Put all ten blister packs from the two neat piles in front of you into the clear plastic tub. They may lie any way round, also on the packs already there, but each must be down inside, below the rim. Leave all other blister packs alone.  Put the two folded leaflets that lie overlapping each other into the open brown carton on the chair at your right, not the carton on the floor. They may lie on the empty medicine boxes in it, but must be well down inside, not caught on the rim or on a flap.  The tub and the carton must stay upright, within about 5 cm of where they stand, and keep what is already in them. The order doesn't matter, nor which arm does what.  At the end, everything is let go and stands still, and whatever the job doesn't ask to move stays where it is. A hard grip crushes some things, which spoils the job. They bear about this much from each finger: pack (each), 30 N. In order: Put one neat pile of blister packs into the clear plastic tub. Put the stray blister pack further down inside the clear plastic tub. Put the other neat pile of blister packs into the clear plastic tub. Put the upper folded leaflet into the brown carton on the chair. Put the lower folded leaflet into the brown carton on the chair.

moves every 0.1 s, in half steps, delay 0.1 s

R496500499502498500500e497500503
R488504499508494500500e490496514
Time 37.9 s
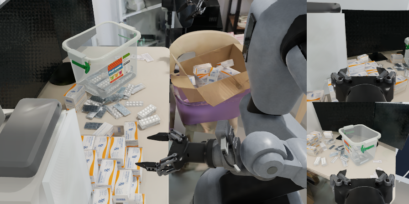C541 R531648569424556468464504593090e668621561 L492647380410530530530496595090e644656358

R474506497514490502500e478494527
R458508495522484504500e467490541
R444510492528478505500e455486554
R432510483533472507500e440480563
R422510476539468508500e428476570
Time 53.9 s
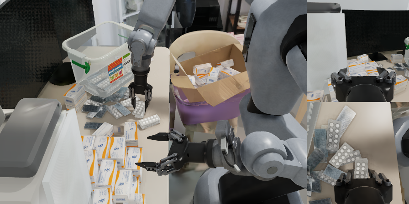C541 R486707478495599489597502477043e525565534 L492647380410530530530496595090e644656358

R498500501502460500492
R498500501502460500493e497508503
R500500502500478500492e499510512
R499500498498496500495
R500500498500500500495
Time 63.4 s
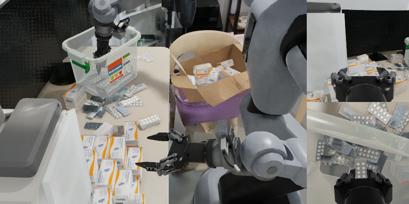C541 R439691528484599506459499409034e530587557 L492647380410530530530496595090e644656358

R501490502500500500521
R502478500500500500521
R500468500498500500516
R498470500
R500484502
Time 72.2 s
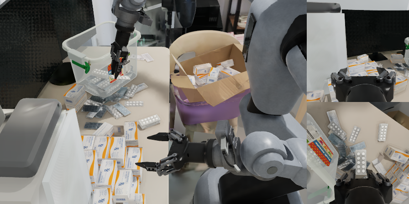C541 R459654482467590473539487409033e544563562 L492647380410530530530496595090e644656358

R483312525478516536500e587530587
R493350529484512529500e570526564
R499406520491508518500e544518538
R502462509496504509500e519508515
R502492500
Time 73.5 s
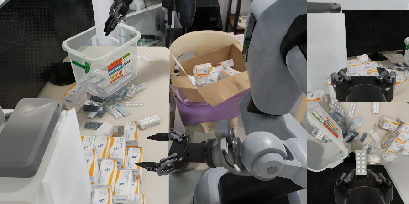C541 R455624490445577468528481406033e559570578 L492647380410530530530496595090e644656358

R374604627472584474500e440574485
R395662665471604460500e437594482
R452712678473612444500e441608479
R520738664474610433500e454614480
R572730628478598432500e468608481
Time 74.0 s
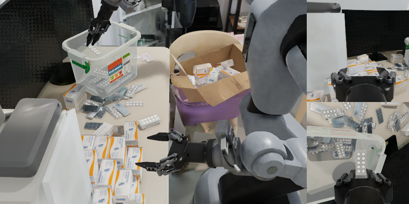C541 R436666529462592495433469432033e546590574 L492647380410530530530496595090e644656358

R592686586482576440500e482590483
R568614540487546462500e490558489
R527544515496520484500e497524495
R504506501
R497498495
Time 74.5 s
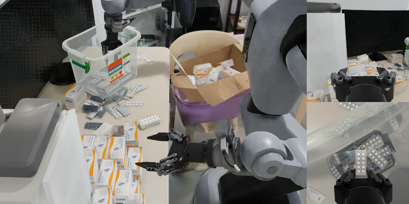C541 R449691541489599497407489464033e543604572 L492647380410530530530496595090e644656358

hold
hold
hold
R500490500500500500521
R500478500500500500521
R498468500500500502517
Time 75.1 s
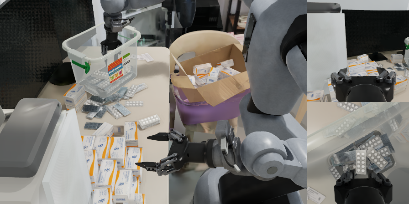C541 R449690541490599497407489464049e542603572 L492647380410530530530496595090e644656358

R499468498498500501505e501456502
R500482498e498462500
R500494506
hold
hold
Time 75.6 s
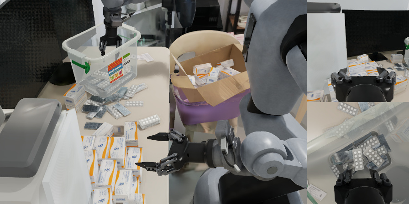C541 R449686541489599496407488464053e542598572 L492647380410530530530496595090e644656358

hold
R491470469501488504500e495486495
R473394396504458517500e487452486
R468308320509426531500e480410472
R492268283515410539500e484386465
R524294312522418537500e496390468
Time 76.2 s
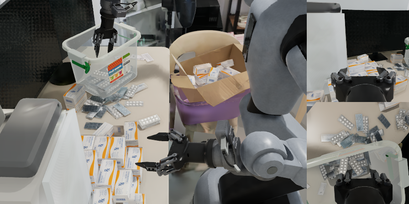C541 R445661517477597494427479435053e540589569 L492647380410530530530496595090e644656358

R533368378518444525500e502424478
R521448452510476511500e502466490
R505492495503494503500
hold
hold
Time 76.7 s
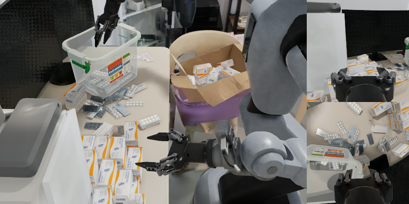C541 R449638496465593493456477413053e538575563 L492647380410530530530496595090e644656358

hold
R511532474509486498500e488500484
R551616406526446494500e457502450
R629714337541402484500e427508407
R613664389529430483500e449510433
R657670412527426476500e453512426
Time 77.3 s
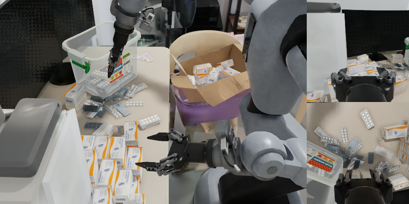C541 R462663475471596497495496400053e531575554 L492647380410530530530496595090e644656358

R688678429530410473500e451512411
R664640449523436475500e462514430
R595572491512468485500e482510464
R533526498505486495500e493502486
R525516498503492497500
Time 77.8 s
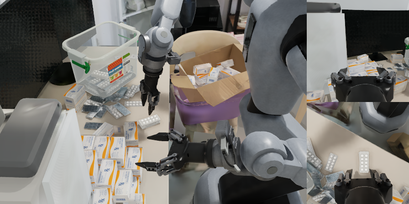C541 R494693462488599503545508411053e523577540 L492647380410530530530496595090e644656358

R500502500
R500500500
hold
R502512499496500499495
R503524497492500498495
R504532499492500498500
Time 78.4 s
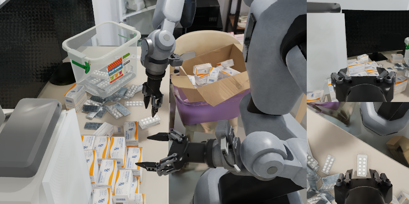C541 R494695462488599501546506411050e523579540 L492647380410530530530496595090e644656358

R504532499492500500500
R504524499494500500500
R504524499
R500524498e495502488
R498526500e493500486
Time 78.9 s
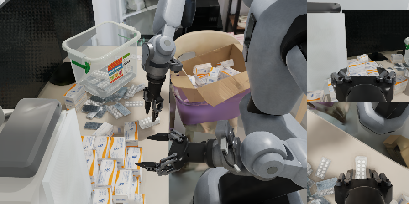C541 R495702461489599497546502411049e523584542 L492647380410530530530496595090e644656358

R494520500
R492516500
R498514500
R498510500
R496508499
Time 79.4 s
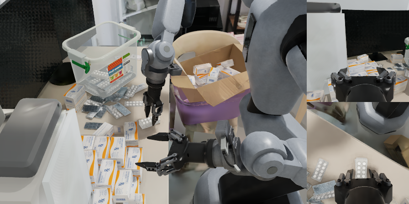C541 R495705462488599497546503411049e522585540 L492647380410530530530496595090e644656358

R496510499
R498506500500500500495
R500504498500500500495
R498502500500500500492
R498502500500500500492
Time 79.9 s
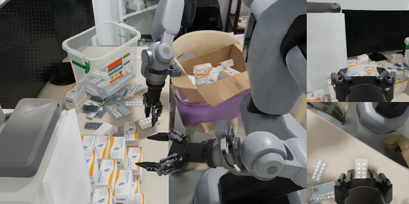C541 R494706461488599497546503411045e521586540 L492647380410530530530496595090e644656358

R498502500500484500492
R498502500500466500493
R500500502500460500495
R499500504500462500500e502468490
R499500504500478500495e500468485
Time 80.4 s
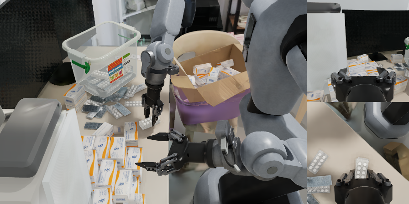C541 R495707460490599493568502427036e522585540 L492647380410530530530496595090e644656358

R496500507502494500495
R497500505502500500506
R497500503
R497500503
R499488504
R501476504
R501468502
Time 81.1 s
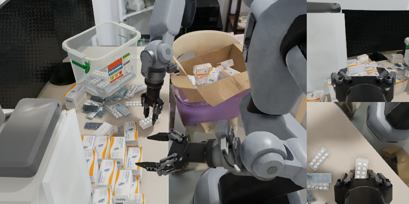C541 R495705462490599494570503428036e522579538 L492647380410530530530496595090e644656358

R502466499e508446484
R502470499e508440477
R498482500
R502496500
R503500497
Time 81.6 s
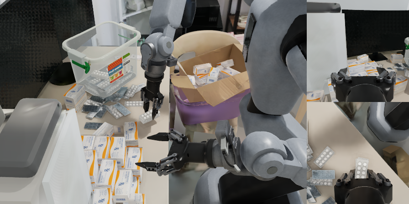C541 R495700462489599494570503429036e524572537 L492647380410530530530496595090e644656358

R503498497
R503498497
R503498497
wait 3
R450464508498510508500e510490517
R337368541493536529500e539462558
R223240596484566554500e576436598
R303300573486546540500e558452571
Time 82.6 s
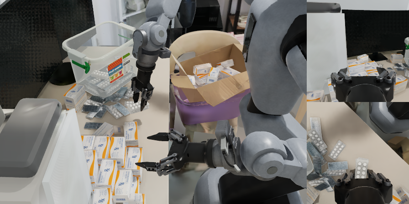C541 R476683468477597494556508418036e528568543 L492647380410530530530496595090e644656358

R331266601482548539500e568458571
R355230638478554538500e580464581
R378278611483542535500e565472560
R452380558489520518500e536488530
R490462524495508503500e512498511
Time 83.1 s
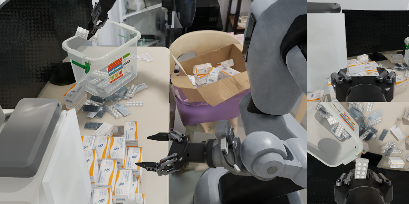C541 R440628493446584496517506402036e545558561 L492647380410530530530496595090e644656358

R489472518497506503500
hold
hold
hold
R497542526498508491500e493512502
R496644586489532470500e478542507
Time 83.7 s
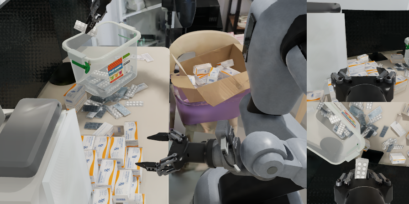C541 R438626496446584496513504401036e545560562 L492647380410530530530496595090e644656358

R510760660482560450500e462578511
R513692627491544465500e475558510
R537698644494548466500e479564509
R554706650494556466500e478570507
R553668629501540471500e483558508
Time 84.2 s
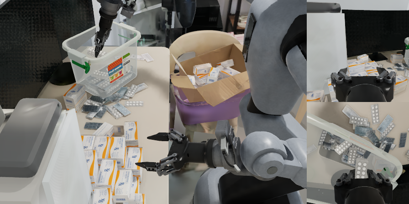C541 R442672525473596501474494404036e540571563 L492647380410530530530496595090e644656358

R534588575502522484500e493532504
R506526526499510496500e496510499
R507520520
hold
hold
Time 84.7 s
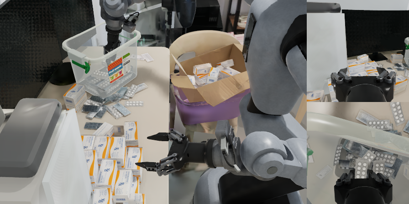C541 R448690540485599505459499409036e538578564 L492647380410530530530496595090e644656358

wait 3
R500488502500500500519
R500476500500500500519
R500468502500500500515
R502474500
R502486499
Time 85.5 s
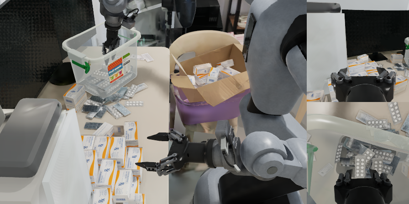C541 R448685540484599505458498409054e539577564 L492647380410530530530496595090e644656358

R505496497
R504502499
hold
hold
R491480510499506504500e510498511
R465422540494526517500e535494534
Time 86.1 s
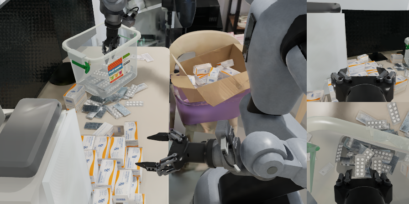C541 R448684540484599505458498409054e541576566 L492647380410530530530496595090e644656358

R444346581484554531500e569490561
R446284620472574538500e599490581
R480254641461582538500e617500584
R522254648454582534500e625512578
R556280628452570527500e618520563
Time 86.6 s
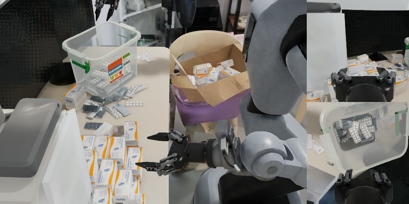C541 R442640567462592500421467449054e559575581 L492647380410530530530496595090e644656358

R568330596456552520500e594524545
R551394557470530513500e559518526
R521458522488512507500e526508511
R503492503
hold
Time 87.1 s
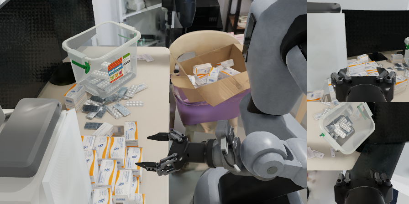C541 R454611585449586491415448487054e577580590 L492647380410530530530496595090e644656358

hold
hold
R510556502504496491500e500508502
R543690503516486471500e504528507
R607842494526474447500e513552514
R593754491517480459500e512538509
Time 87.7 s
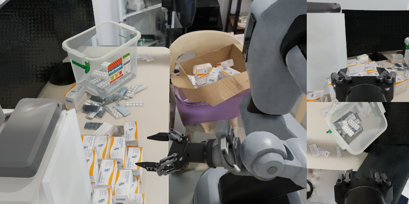C541 R461644585465593497410465475054e579583591 L492647380410530530530496595090e644656358

R641758472511474457500e518538511
R680766460508466454500e524540510
R659712469505478458500e514532508
R593602476499488479500e509516504
R532536488500492494500e504506501
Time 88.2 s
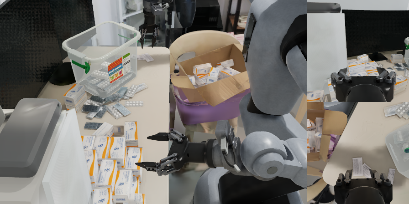C541 R491692579493600498410493457054e582592593 L492647380410530530530496595090e644656358

R528526495500496494500
hold
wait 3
R498514500501498494495
R496524501505496489495
R493530502505496487500
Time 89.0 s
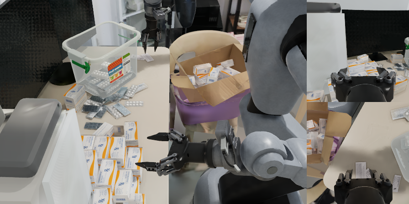C541 R494697578498600499411498455052e581592593 L492647380410530530530496595090e644656358

R497520505504500493500
R500520506
R503524505
R503526503
R501522502
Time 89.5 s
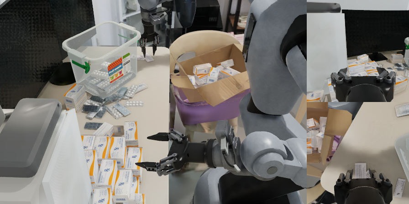C541 R493703578502600501411502454050e574592591 L492647380410530530530496595090e644656358

R500520502
R501516504
R503512505
R501510504
R500510502
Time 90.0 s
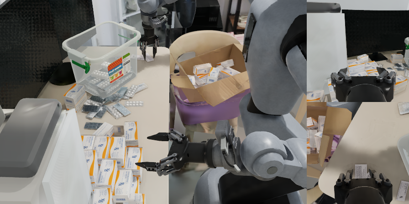C541 R493706578502600501411502454050e573593590 L492647380410530530530496595090e644656358

R499506504500500498494
R501504504500500498494
R501502502500500500488
R502504500500500500488
R502504500500500500490
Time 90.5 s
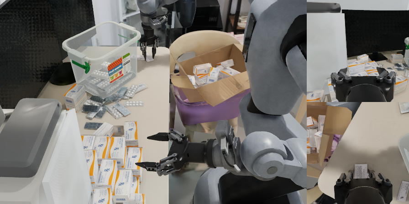C541 R493707579502600501411503454038e572593590 L492647380410530530530496595090e644656358

R500504500500500500495
R500492498
R500480498
R500470500
R498466500500500500506
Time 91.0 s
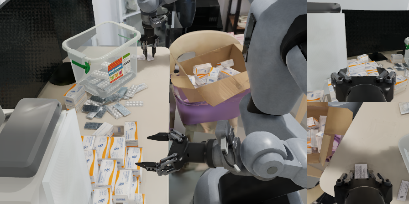C541 R493705579503600501411503454037e573593590 L492647380410530530530496595090e644656358

R497470497e504482499
R497482497e500486498
R498494500
hold
hold
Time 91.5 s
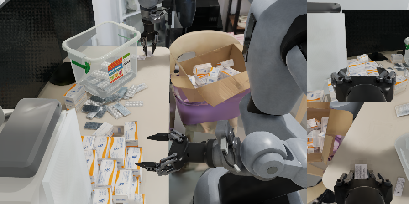C541 R493700579503600501411503454037e576591591 L492647380410530530530496595090e644656358

hold
R504498499498500501500e508502502
R520496501494502500500e529506509
R542492505487504501500e556512516
R563486504483506502500e581516521
R579480506481508503500e606522521
R586470502480508505500e626528516
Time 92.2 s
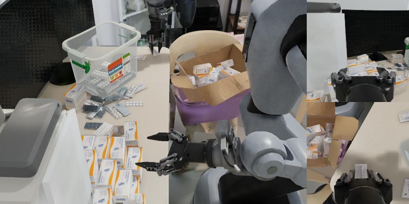C541 R505698580501599490410497457037e591594593 L492647380410530530530496595090e644656358

R595464502479508509500e641530505
R601460499479508511500e653532492
R607456503480508513500e659534477
R604454496483506516500e659538460
R604454496488506515500e654536447
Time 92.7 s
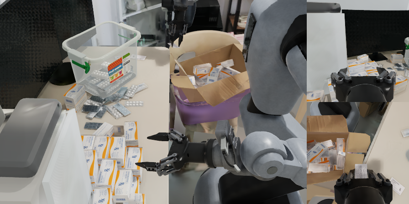C541 R529689581492596474408483464037e624601592 L492647380410530530530496595090e644656358

R597454494492506516500e641534433
R590458494496508517500e629530424
R584462493498508516500e614526420
R575468490501506513500e594522425
R562476491502504509500e571518434
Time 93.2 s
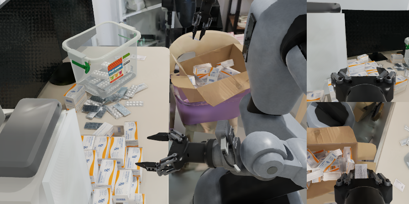C541 R553679581477593470410469471037e656609576 L492647380410530530530496595090e644656358

R545482493502502507500e550512449
R526488496e529508468
R509494498e512504487
hold
hold
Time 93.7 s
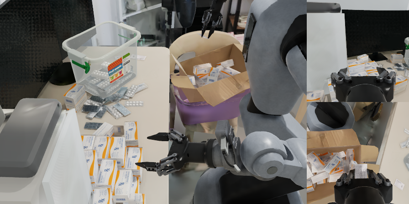C541 R561676579473592471410465472037e665610568 L492647380410530530530496595090e644656358

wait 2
R501514504501504496500e497496503
R504552516499508487500e484482521
R519608532500512477500e464462542
R544658553505514466500e446448556
R584690567511512457500e430444564
R620698579520506454500e417448565
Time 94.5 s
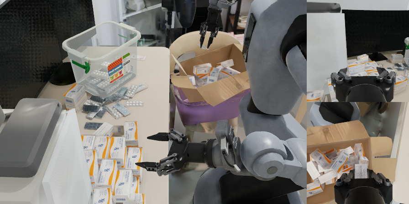C541 R564699587486596477404481479037e658604575 L492647380410530530530496595090e644656358

R651684588527498453500e415456559
R657650586525488459500e417468549
R640604575521486468500e433478534
R598560552514490479500e460488521
R547524525506496491500e483496508
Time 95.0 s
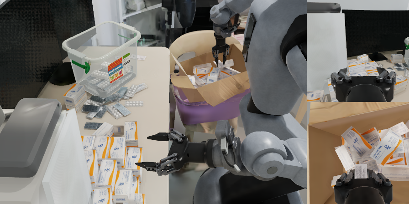C541 R594736606517598497405516473037e640596587 L492647380410530530530496595090e644656358

R514506508
R509500504
R507500504
R507500504
R507500504
R505500503
